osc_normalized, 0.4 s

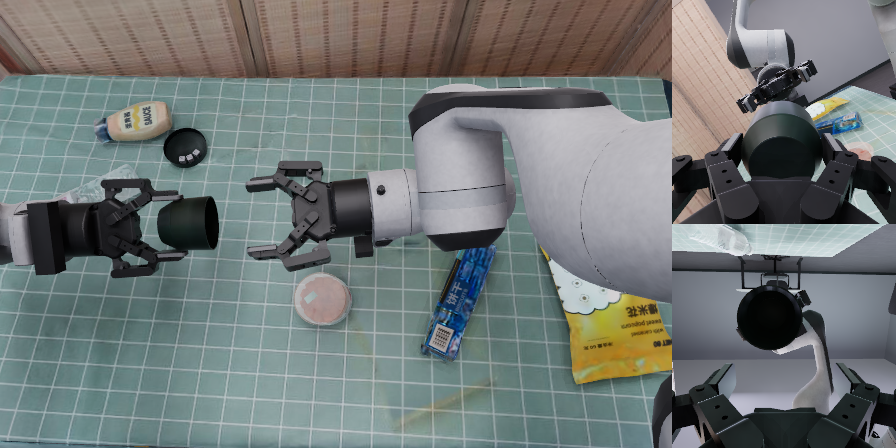R 389 103 248, -11 99 -3, -99 -11 -1, 85. L 393 216 212, 6 -100 0, -87 -5 -50, 68. Camera 141 -27 850, 37 3 -93, 2 -100 -3

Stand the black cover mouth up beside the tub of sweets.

[-0.003, 0.082, 0.005, 0.014, 0.008, -0.008, -1.00, 0.000, 0.000, 0.000, 0.000, 0.000, 0.000, 0.34]
